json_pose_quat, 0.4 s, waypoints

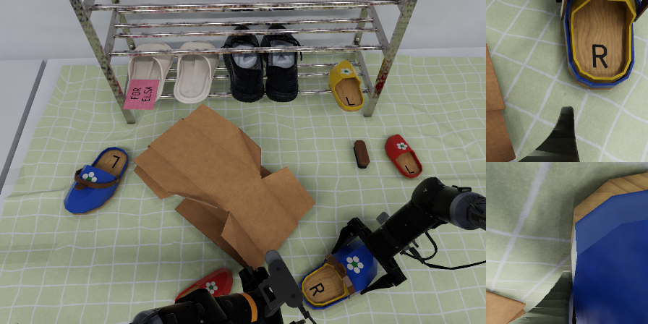R 222 -178 25, -30 55 -78, -89 -46 2, 87. L 151 -32 79, 25 -59 -77, -91 -42 4, 76. Camera 6 50 777, 54 -2 -84, -3 -100 0
{"right": {"position": [0.222, -0.178, 0.025], "rotation": [0.164, -0.805, 0.492, 0.287], "gripper": 0.087}, "left": {"position": [0.151, -0.032, 0.079], "rotation": [0.198, 0.796, -0.500, 0.278], "gripper": 0.076}}

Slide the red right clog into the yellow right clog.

{"right": {"position": [0.223, -0.179, 0.022], "rotation": [0.158, -0.806, 0.496, 0.284], "gripper": 0.046}, "left": {"position": [0.153, 0.137, 0.083], "rotation": [0.151, 0.822, -0.495, 0.238]}}
